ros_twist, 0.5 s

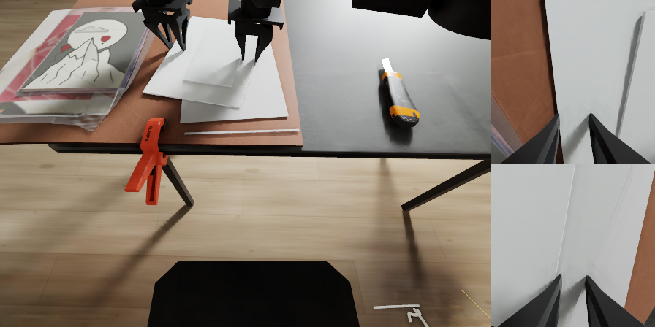R 668 11 21, 0 10 -99, 1 -99 -10, 25. L 710 180 22, -2 -5 -100, -24 -97 5, 31. Base. Camera 218 24 317, 51 0 -86, 0 -100 0

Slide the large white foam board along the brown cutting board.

right_twist: {linear: {x: -0.003, y: -0.013, z: 0.007}, angular: {x: 0.00, y: 0.00, z: 0.01}}
right_gripper: {position: 0.024}
left_twist: {linear: {x: 0.004, y: 0.016, z: 0.008}, angular: {x: 0.00, y: 0.00, z: -0.01}}
left_gripper: {position: 0.030}
cmd_vel: {linear: {x: 0.000, y: 0.000}, angular: {z: 0.000}}
